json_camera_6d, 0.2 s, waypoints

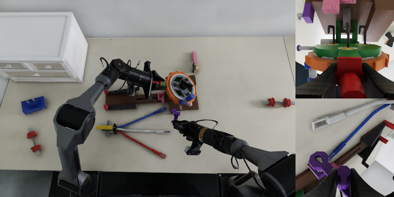R 121 105 911, -61 -19 77, -74 -21 -64, 14. L 56 -58 926, 79 21 58, -4 -92 38, 28. Camera 989, -4 -37 -93
{"right": {"position": [0.121, 0.105, 0.911], "rotation": [-0.286, 0.958, 0.013, -0.741, -0.212, -0.637], "gripper": 0.014}, "left": {"position": [0.056, -0.058, 0.926], "rotation": [-0.611, 0.327, 0.721, -0.040, -0.922, 0.384], "gripper": 0.028}}

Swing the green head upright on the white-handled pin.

{"right": {"position": [0.122, 0.104, 0.911], "rotation": [-0.287, 0.958, 0.005, -0.741, -0.219, -0.635], "gripper": 0.000}, "left": {"position": [0.124, -0.078, 0.877], "rotation": [-0.516, 0.333, 0.789, -0.041, -0.930, 0.366], "gripper": 0.017}}
